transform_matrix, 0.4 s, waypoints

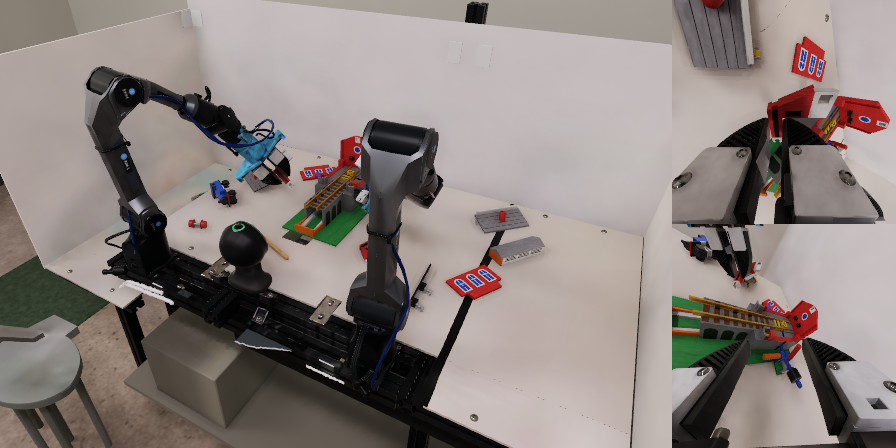R 367 -87 283, 55 75 -37, 75 -24 62, 69. L 359 169 222, 55 -29 -79, 65 -44 62, 16. Camera -543 -509 840, 71 40 -57, 49 -87 0
right matrix: -0.381 0.745 0.547 0.367 0.616 -0.236 0.751 -0.087 0.689 0.624 -0.369 0.283; gripper: 0.069
left matrix: 0.525 0.651 0.548 0.359 0.849 -0.444 -0.286 0.169 0.057 0.616 -0.786 0.222; gripper: 0.016

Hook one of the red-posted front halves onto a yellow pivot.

right matrix: -0.388 0.736 0.555 0.369 0.620 -0.237 0.748 -0.086 0.682 0.635 -0.364 0.288; gripper: 0.070
left matrix: 0.540 0.392 0.745 0.390 0.756 -0.615 -0.224 0.163 0.370 0.684 -0.629 0.243; gripper: 0.000
